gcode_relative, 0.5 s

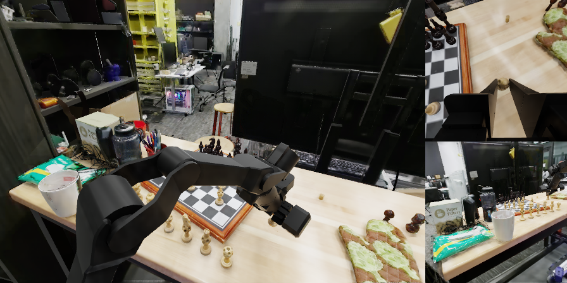R 462 -241 84, 51 -26 -82, -45 -89 0, 17. Camera 13 -218 524, 82 31 -48, 38 -93 4

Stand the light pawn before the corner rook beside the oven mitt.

G91 G1 X-3.7 Y-100.3 Z-22.5 A-0.3 B-0.3 C-9.4 S0.0
